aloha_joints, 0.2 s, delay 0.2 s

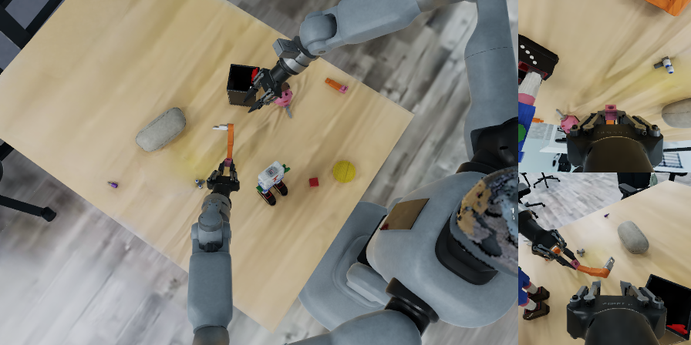R joints -139 -46 70 90 94 -7 -23, 560 -113 155, 32 66 -69, 83 -54 -14, 35. L joints -5 -37 79 -95 110 -7 -9, 526 43 70, 37 -69 -62, 87 50 -3, 20. Camera 251 250 1356, 14 -18 -97, -82 -57 -1
[-0.082, -0.645, 1.381, -1.657, 1.912, -0.119, -0.151, 0.20, -2.435, -0.808, 1.226, 1.574, 1.638, -0.124, -0.397, 0.34]

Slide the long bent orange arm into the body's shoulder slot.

[-0.065, -0.661, 1.377, -1.619, 1.920, -0.099, -0.161, 0.00, -2.518, -0.743, 1.262, 1.635, 1.781, -0.055, -0.294, 0.34]
